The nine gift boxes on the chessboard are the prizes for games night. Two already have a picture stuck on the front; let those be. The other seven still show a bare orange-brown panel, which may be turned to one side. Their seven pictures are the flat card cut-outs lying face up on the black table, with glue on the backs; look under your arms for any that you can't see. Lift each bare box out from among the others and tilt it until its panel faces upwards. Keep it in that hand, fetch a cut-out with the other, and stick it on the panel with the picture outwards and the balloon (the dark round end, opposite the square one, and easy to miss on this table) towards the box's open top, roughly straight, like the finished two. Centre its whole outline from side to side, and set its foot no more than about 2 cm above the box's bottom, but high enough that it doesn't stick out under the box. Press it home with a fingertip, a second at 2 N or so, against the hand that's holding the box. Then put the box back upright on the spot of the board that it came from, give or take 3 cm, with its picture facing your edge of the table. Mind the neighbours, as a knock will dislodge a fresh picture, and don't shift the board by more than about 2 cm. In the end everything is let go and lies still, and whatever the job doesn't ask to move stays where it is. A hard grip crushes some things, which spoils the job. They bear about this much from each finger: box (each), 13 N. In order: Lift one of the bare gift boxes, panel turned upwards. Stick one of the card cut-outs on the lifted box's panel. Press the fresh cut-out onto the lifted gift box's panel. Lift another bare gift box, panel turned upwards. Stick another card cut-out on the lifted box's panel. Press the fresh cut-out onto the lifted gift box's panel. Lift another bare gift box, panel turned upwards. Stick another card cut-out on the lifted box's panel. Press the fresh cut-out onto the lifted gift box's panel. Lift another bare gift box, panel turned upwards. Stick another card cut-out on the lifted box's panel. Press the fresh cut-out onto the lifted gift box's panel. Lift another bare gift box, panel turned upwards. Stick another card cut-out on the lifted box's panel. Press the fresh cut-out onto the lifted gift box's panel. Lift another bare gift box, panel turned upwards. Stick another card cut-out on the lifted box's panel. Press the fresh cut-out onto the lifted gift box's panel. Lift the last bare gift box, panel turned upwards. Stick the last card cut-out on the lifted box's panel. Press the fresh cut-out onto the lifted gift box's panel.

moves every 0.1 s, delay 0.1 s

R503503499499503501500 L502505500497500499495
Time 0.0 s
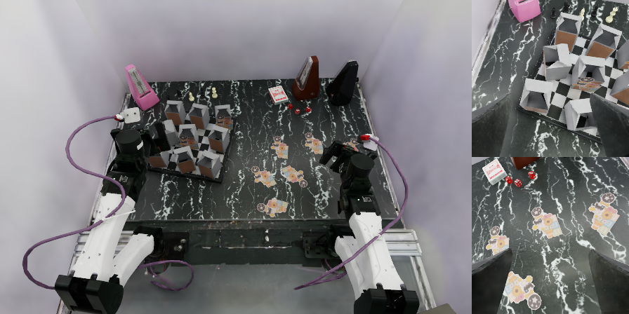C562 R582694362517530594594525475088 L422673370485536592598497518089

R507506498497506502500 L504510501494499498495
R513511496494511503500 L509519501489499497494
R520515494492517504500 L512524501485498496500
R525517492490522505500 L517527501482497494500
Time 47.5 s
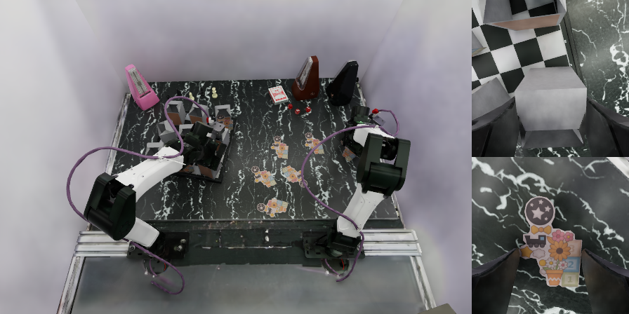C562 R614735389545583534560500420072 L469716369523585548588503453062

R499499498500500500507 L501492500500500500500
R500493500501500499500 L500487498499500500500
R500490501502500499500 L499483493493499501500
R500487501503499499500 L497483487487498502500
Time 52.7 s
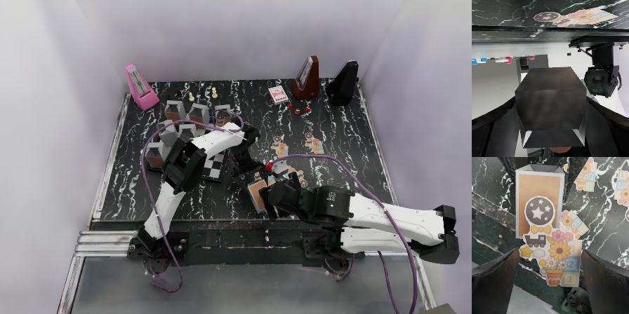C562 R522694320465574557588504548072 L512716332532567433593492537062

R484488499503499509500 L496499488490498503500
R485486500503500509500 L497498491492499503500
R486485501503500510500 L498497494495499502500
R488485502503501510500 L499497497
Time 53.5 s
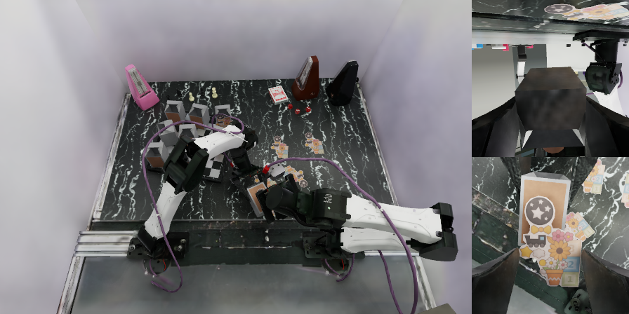C562 R519694319462572557586506550072 L511716329532561427592499539062

R495489502502501505500
R497493501
R498496500
R499497500
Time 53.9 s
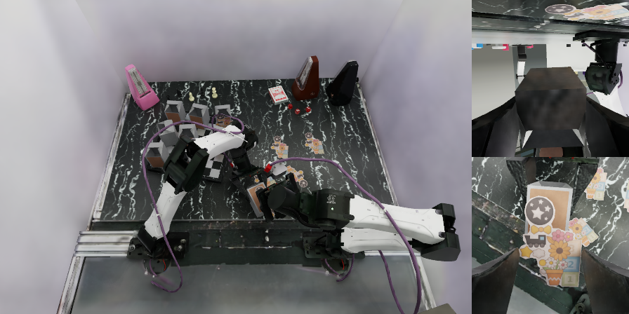C562 R518692319459569559586509550072 L511716329532561427592499539062

R499497500
R499498500
hold
hold
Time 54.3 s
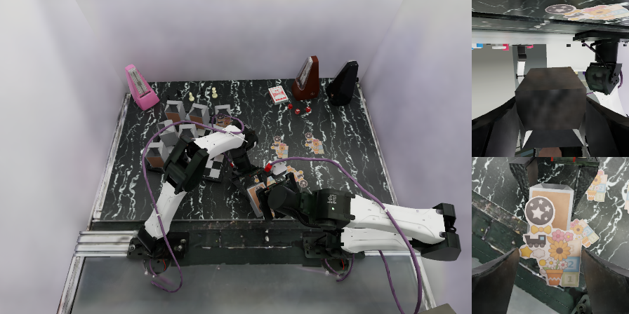C562 R518691319458569560586509550072 L511716329532561427592499539062

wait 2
R495503507499502498500
R490504514498504496500
R485507520498506493500
R484509522497506493500
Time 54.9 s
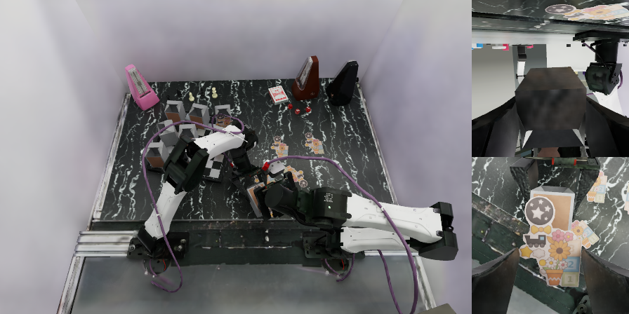C562 R516691321461570560587508548072 L511716329532561427592499539062

R485511518497504493500
R491507513498503496500
R493504509498501498500
R495506507498501498500
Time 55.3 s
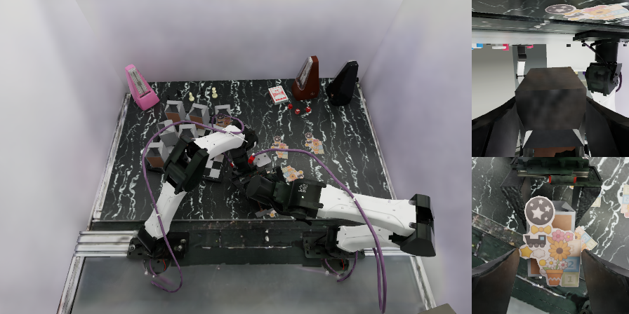C562 R512695327471574560591501542072 L511716329532561427592499539062

R497508506498501497500
R497509505498500496500
R498506504498500497500
R499506504498500498500
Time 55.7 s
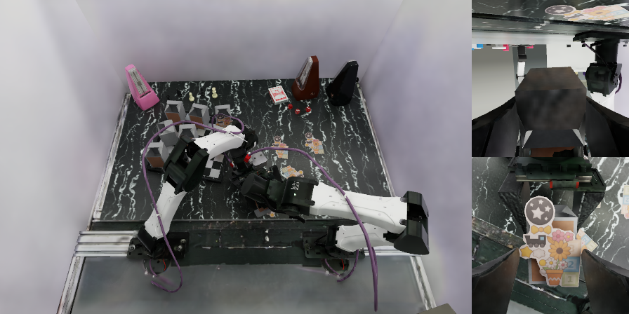C562 R511698328474576560591498541072 L511716329532561427592499539062

R500507503498500497500
R500509502498500497500
R500508502498499497500
R501505501
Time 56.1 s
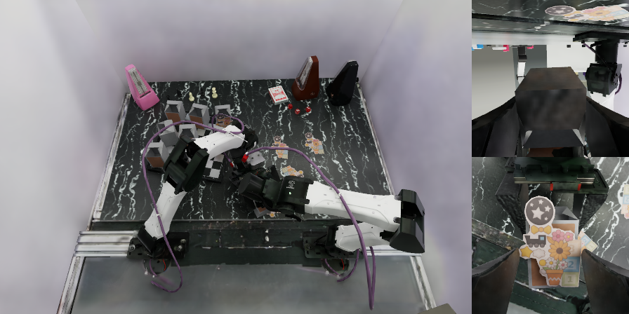C562 R510699329476577559591497541072 L511716329532561427592499539062

R501502501
R501501501
R501501501
R501501501
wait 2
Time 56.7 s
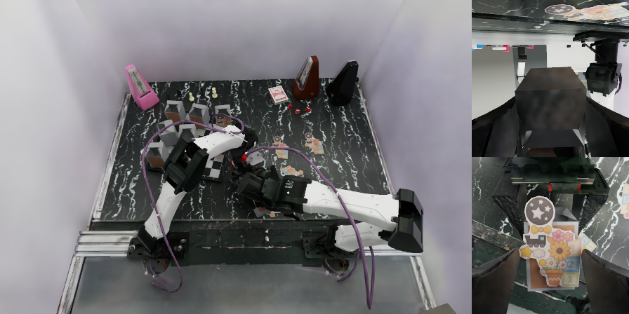C562 R510700329478578559591496540072 L511716329532561427592499539062

hold
hold
hold
hold
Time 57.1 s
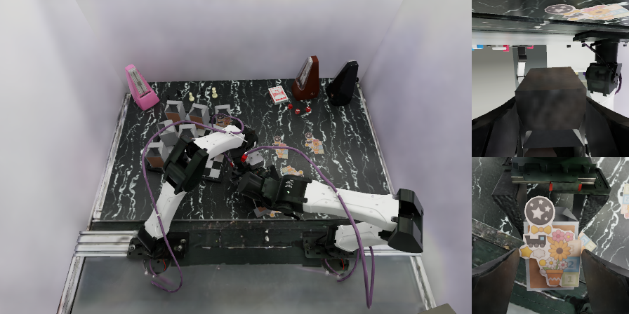C562 R510700329477578558591496541072 L511716329532561427592499539062

hold
hold
R500500500500501500514
R500500500500501500511
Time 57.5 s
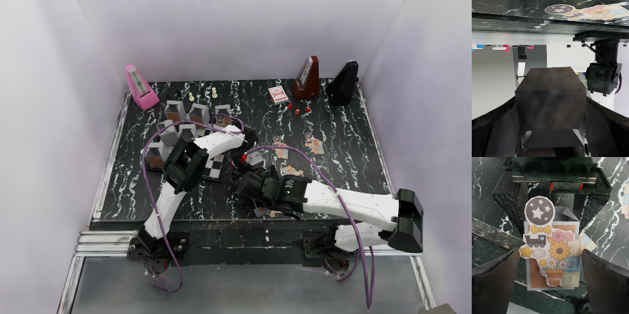C562 R510700329477578558591496542073 L511716329532561427592499539062

R501500500500501500508
hold
hold
hold
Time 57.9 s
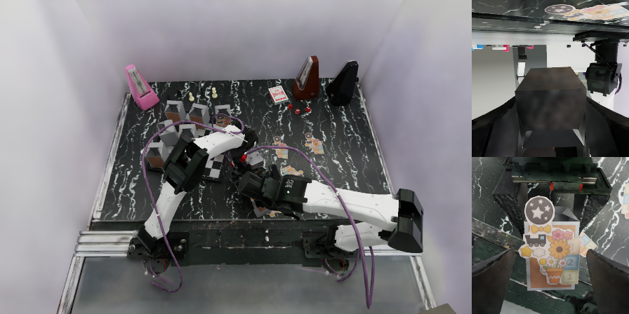C562 R510700329477578558591496542083 L511716329532561427592499539062

R501493500501500503500
R502486499502500505500
R505482500503501507500
R507479500503501509500
R519483506503505508500
R529490510502508506500
R528498509501508503500
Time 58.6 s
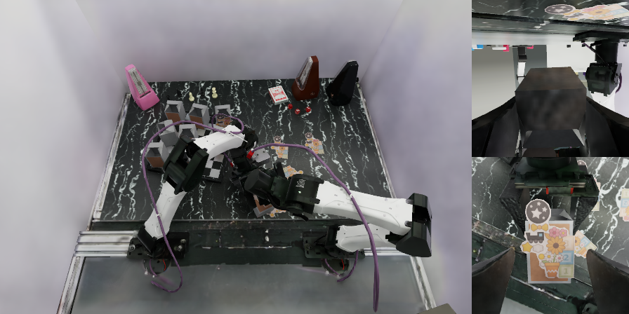C562 R511695329472575560591502541083 L511716329532561427592499539062

R528509506500507500500
R524516503499506497500
R524519504498506496500
R519515502498504497500
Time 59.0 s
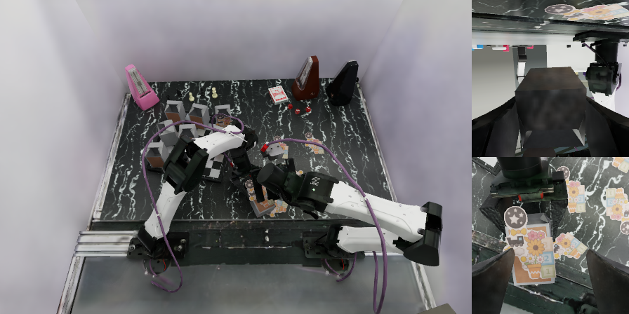C562 R519693333474572564595505532083 L511716329532561427592499539062

R513515500498503496500
R508516498498501495500
R506517497497500495500
R505520497497500493500
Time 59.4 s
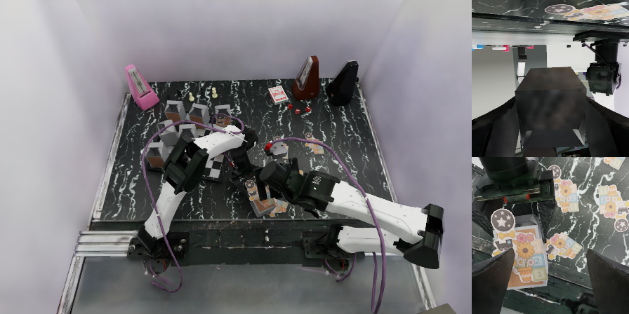C562 R521694335477573565596504529083 L511716329532561427592499539062

R504521496496499493500
R504520496497499493500
R504519496497499494500
R504518496497499494500
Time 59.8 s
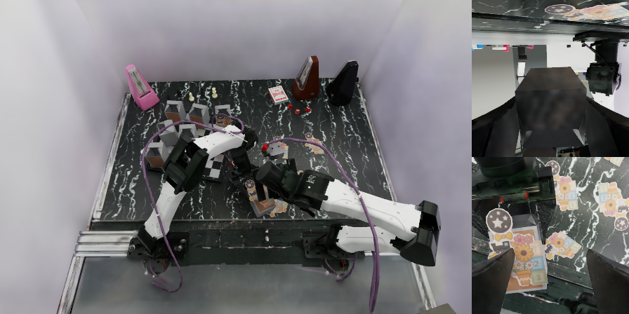C562 R521697335480575563596501529083 L511716329532561427592499539062

R505516496497500495500
R505515496498500495500
R505512496498499496500
R505511496498499497500
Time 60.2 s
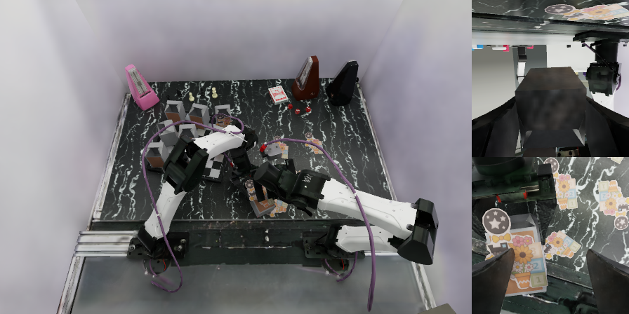C562 R521698335481576562596500529083 L511716329532561427592499539062

R506511496498500497500
R505511496498499497500
R505510496499499497500
R503507497
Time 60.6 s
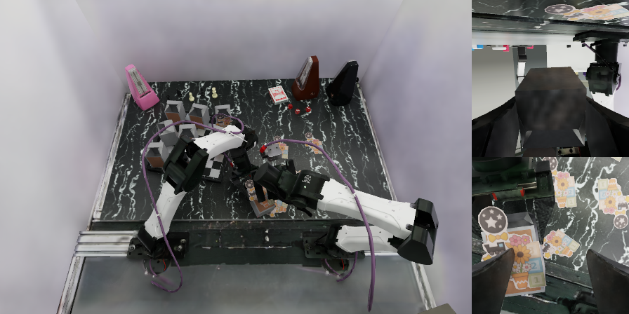C562 R521700335482577562596499529083 L511716329532561428592499539062

R502503498
R503502499
R503502499
R503502498
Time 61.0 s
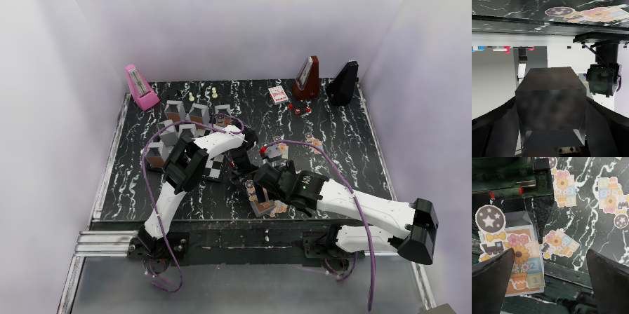C562 R521700335482577562596498529083 L511716329531562428592499539062

R503502498
R503501499
R503501499
R503501499 L501498500
R503501499
R503501499
R502501499
R502501499
R502501499
R502501499
R502501499
R502501499
R502500499
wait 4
R502494499501500502500
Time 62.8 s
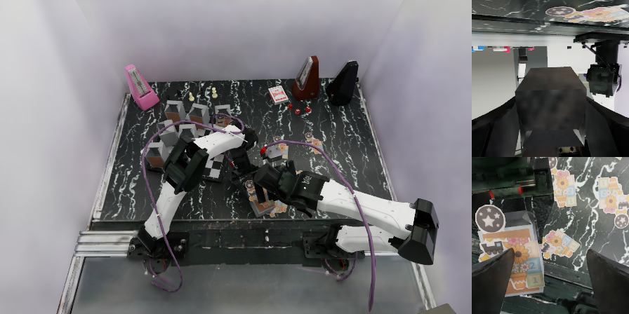C562 R522700334482577562596499529083 L510716329531562428592499539062

R502487499502500505500
R503476498504500509500
R502467497506500513500
R498459499508499517500 L499505501
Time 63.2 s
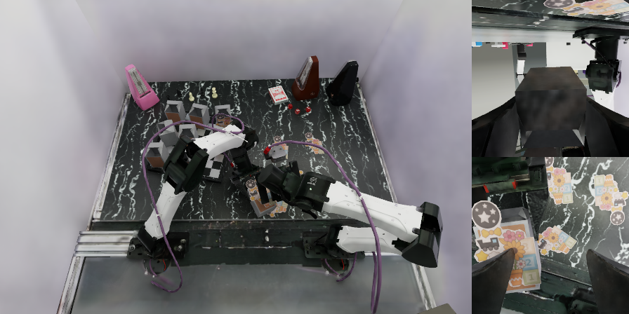C562 R524698333482576562596499529083 L511714328533559426592499540062

R493453501510499521500 L498508502503502501500
R495463507507496516506 L498508502504502501500
R499473512503492510506 L498508502504502501500
R507484518499485503505 L496508504506502502500
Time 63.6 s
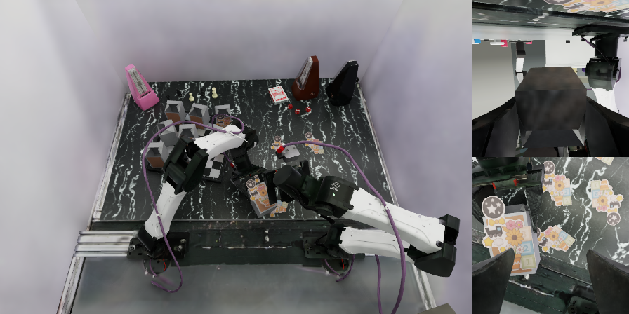C562 R528690331474571565595507531085 L511714328533559426592499540062

R513489522496479499500 L493507506509502502500
R516488524498476498500 L490505508513503503500
R515485526501474498500 L488502509516503503500
R507481525505475500500 L487499509516503503500
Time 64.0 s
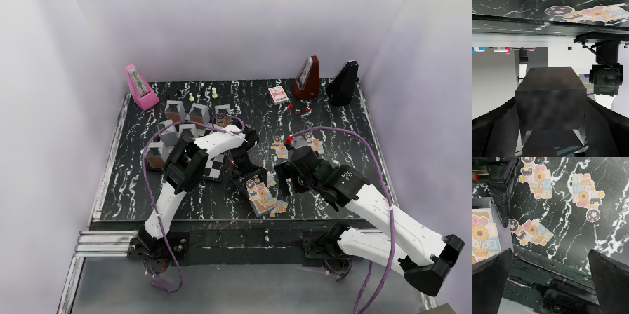C562 R538693336476578557594503535088 L511716329531563428592498538062

R507479529508477499500 L483495512520503503500
R510480533510479498500 L480494515523503504500
R504479530511484501500 L482497513519502504500
R502479529511486502500 L480495515521501505500
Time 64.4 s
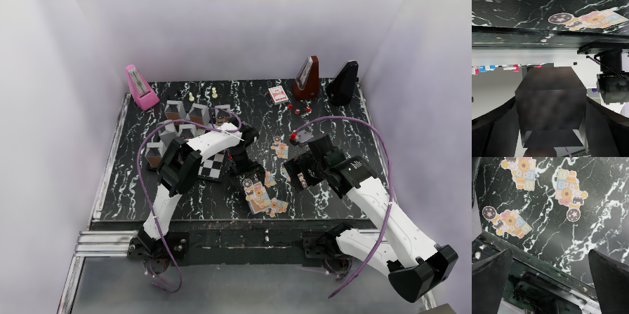C562 R548694341474583549587497550088 L507715332527575439594493533062

R499478526511487502500 L478494518522501505500
R496477525511489504500 L474493521526501506500
R494477523511493505500 L472489524528501505500
R489478520511494506500 L471489526530501505500
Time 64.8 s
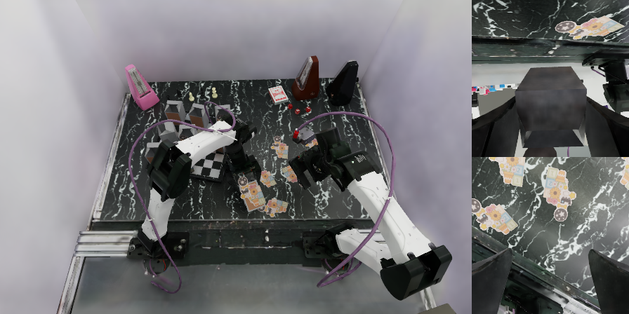C562 R552695344474584547582494557088 L503712335523586454595490529062

R487478519511495507500 L471490528530501505500
R487478519510496507500 L471492530531501505500
R487477519510497507500 L471492531531501505500
R489479518510498507500 L470492533531502505500
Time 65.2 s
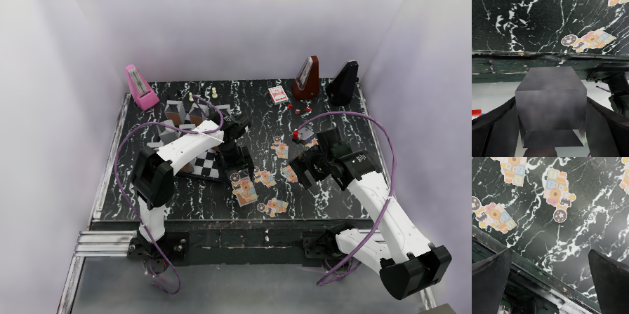C562 R551694344472584547580494559088 L497708340520594474596486525062

R491484516509499505500 L470490534532502505500
R494491513507500504500 L471489536532502505500
R496493509505500502500 L471488536532502505500
R498495506503500501500 L472486538533501504500
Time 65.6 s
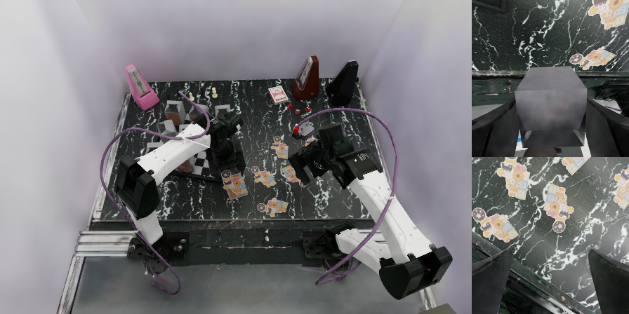C562 R549690347467579552580494560088 L489703346517599500597484519062

R500498503 L472485538533501504500
L473483539534501504500
L474480540534501504500
L475479541535500504500
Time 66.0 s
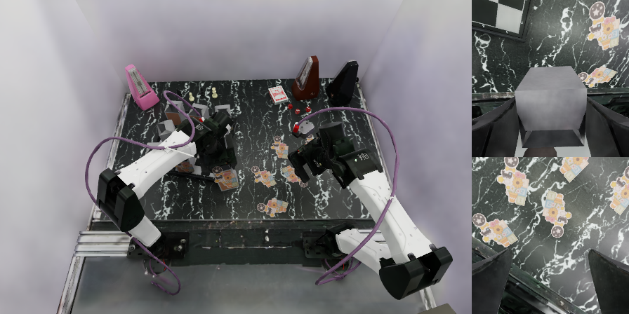C562 R548689349467578553580493560088 L482699352515596524598482512062

L475477541535499503500
L477476540534499502500
L480476537531499502500
L483477535528499501500
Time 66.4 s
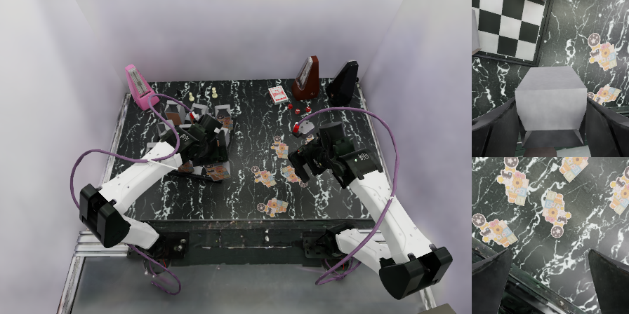C562 R548689349467578554580493560088 L476694357515588545598481505062

L488483529521498501500
L488486525519498501500
L488487522517498501500
L487488519517498502500
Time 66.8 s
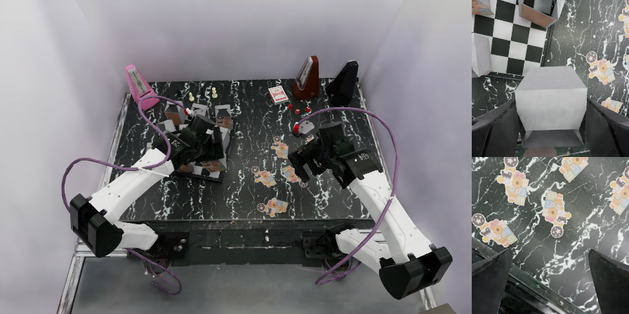C562 R548689349467578554580493560088 L473690362516580558598480501062

L486486519517498501500
L489486518515498501500
L488487518515498501500
L488488518515498501500
